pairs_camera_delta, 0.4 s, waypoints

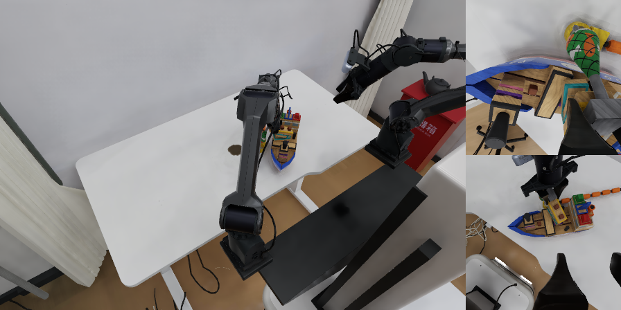R 339 -195 932, -52 37 77, 37 -71 60, 49. L 157 -105 1119, 19 60 78, -13 -77 62, 31. Camera 932, 0 -64 -77

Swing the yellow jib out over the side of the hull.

R: rotation rx=+0.0 ry=-0.1 rz=+0.1 grip=+1 | L: position x=+15 y=-14 z=-8 rotation rx=-1.7 ry=-1.8 rz=+18.2 grip=-31
